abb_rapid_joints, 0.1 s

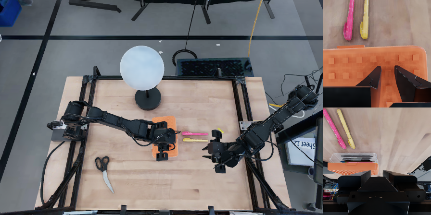R joints 37 65 38 -27 25 29, -115 -186 140, 2 68 -73, -100 0 -3, 25. L joints -9 115 81 -25 -5 -7, -62 -26 90, 2 -52 -86, -100 -2 -1, 17. Camera -296 2 1033, 41 1 -91, 1 -100 -1
T_ROB_R: MoveAbsJ [37.2,65.5,38.1,-27.0,25.0,28.9], vmax, fine, tool0;
T_ROB_R: g_MoveTo 25.0;
T_ROB_L: MoveAbsJ [-8.6,115.1,80.9,-25.0,-5.3,-7.1], vmax, fine, tool0;
T_ROB_L: g_MoveTo 16.7;

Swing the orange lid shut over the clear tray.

T_ROB_R: MoveAbsJ [43.6,58.8,38.7,-37.1,28.3,35.3], vmax, fine, tool0;
T_ROB_R: g_MoveTo 26.3;
T_ROB_L: MoveAbsJ [-8.3,118.9,83.5,-25.5,-4.8,-7.2], vmax, fine, tool0;
T_ROB_L: g_MoveTo 17.2;
